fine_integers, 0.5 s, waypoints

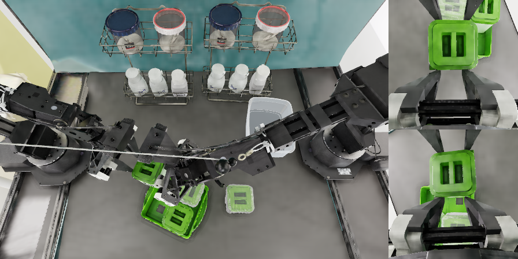R -110 83 156, 13 58 -81, 93 -35 -10, 30. L -77 162 150, -23 -53 -82, -93 36 4, 33. Camera -258 -1 701, 45 0 -89, -2 -100 -1
-10981,8315,15627,-21890,-14674,-6241,2970,-7727,16201,14999,14795,-21187,4209,3311

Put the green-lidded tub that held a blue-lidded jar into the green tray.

-11563,7237,13789,-22641,-14101,-6835,2902,-9002,14244,14521,14001,-21218,4021,3208
